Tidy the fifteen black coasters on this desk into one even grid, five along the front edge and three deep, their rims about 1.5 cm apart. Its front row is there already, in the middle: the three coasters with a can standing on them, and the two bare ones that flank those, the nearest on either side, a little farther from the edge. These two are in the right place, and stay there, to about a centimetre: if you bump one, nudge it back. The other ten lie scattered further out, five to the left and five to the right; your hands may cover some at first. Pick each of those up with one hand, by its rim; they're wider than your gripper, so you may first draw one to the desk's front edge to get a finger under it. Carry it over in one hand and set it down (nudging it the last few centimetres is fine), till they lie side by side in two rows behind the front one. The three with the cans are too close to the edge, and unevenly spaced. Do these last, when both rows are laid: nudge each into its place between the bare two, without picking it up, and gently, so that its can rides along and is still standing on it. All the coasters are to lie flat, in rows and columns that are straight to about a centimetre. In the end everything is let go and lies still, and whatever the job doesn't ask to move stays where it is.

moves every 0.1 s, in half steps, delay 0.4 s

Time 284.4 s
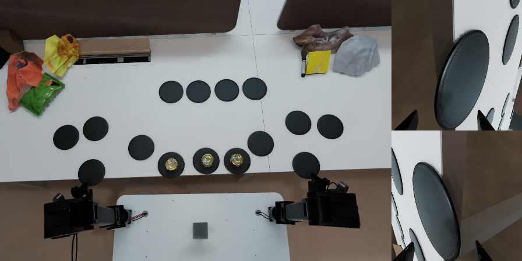C573 R614773284487557581508582444037 L389774271499557582499418557038

R500506500496500500487 L498504500496500500487
R500510494494500500488 L500510496494500500488
R501512492492500499489 L500510494492502499489
R501514492492500499489 L501512492492502499489
R498502494492500499490 L500498494492502499490
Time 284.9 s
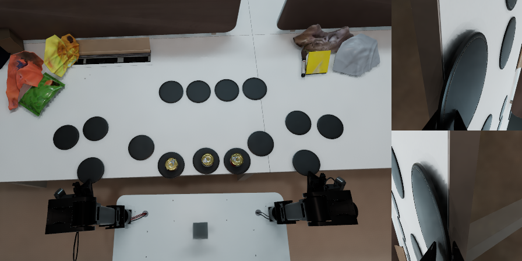C573 R614773288487554583507584446012 L388773276497554584498416554012

R500490496492500499490 L500486498492500501490
R498460506492500499490 L502458506492500499490
R497438512494500500490 L503438512494500498490
R490422525496500502491 L506420527496500496491
R483416535496502506494 L513416537496498494494
